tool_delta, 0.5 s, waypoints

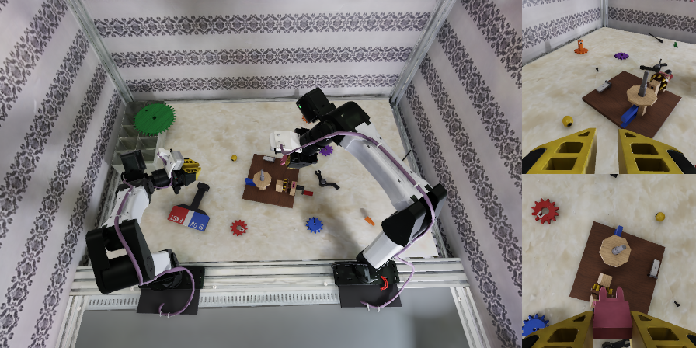R 72 689 450, -50 86 11, -8 -18 98, 21. L -207 768 466, 86 21 46, 48 -2 -88, 12. Camera 957, -1 87 50, 100 1 0

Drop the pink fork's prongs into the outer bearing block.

R441495554511462528489 L496496501502500502499
